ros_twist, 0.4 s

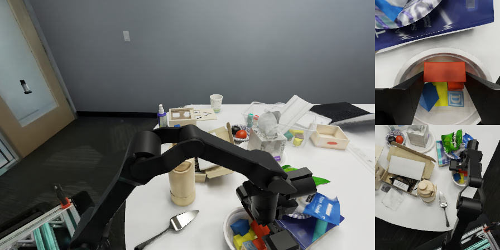R 356 -282 58, 12 -10 -99, -52 -86 2, 55. Camera 38 -328 573, 59 61 -52, 70 -71 -4

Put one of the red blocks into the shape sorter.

twist: {linear: {x: -0.004, y: 0.005, z: 0.057}, angular: {x: -0.01, y: 0.00, z: -0.02}}
gripper: {position: 0.014}
